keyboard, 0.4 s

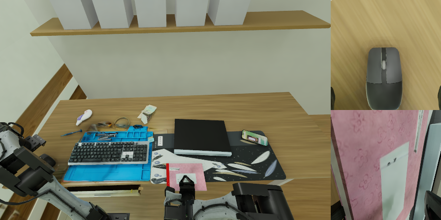R 79 785 206, 1 56 83, -1 -83 56, 66. L -702 695 337, -30 94 17, 50 0 87, 97. Camera 806, -2 75 66, 100 2 0

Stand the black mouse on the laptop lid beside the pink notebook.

R> r20 s3 i8 e1 x66 L> d7 f38 s8
